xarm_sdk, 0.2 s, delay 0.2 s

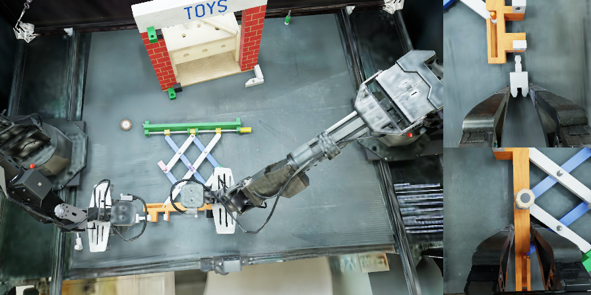R -175 52 21, 3 50 -87, 100 -6 1, 19. L -192 254 15, -1 -42 -91, -100 2 0, 22. Camera -290 14 818, 32 -2 -95, -8 -100 -1
right.set_servo_cartesian([-175.5, 51.9, 21.4, 179.6, -29.9, 87.0])
right.set_gripper_position(275)
left.set_servo_cartesian([-191.5, 254.2, 15.5, -179.9, -24.9, -91.4])
left.set_gripper_position(304)

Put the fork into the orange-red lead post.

right.set_servo_cartesian([-175.4, 51.9, 21.4, 179.6, -29.9, 87.0])
right.set_gripper_position(98)
left.set_servo_cartesian([-192.4, 249.5, 15.8, -180.1, -25.1, -91.6])
left.set_gripper_position(157)
